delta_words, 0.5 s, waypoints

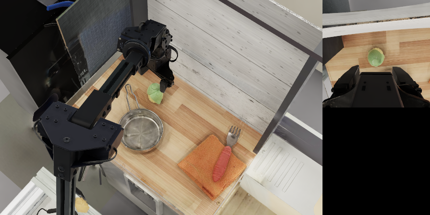R -14 783 427, -1 100 -2, 72 -1 -69, 55. Camera 874, 0 91 42, 100 0 0

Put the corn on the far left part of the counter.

done
